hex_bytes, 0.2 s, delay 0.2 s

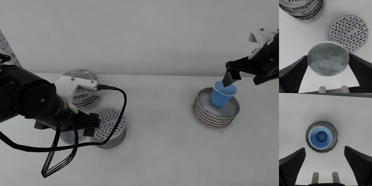R 305 305 359, -3 95 31, 100 1 9, 92. L -161 379 243, 0 94 34, 99 4 -12, 88. Camera 496, 2 71 70, 100 -3 0

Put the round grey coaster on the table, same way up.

80080080080080080000072A8618767C375F8EB290
